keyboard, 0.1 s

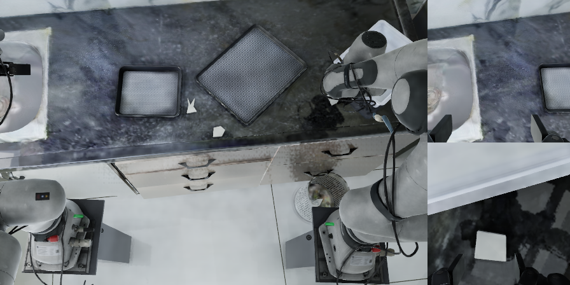R 454 1286 615, 0 100 -1, 45 -1 -89, 60. L -525 920 513, 3 87 49, 100 0 -5, 89. Camera 1326, 1 95 32, 100 -1 0

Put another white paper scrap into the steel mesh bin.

R> f5
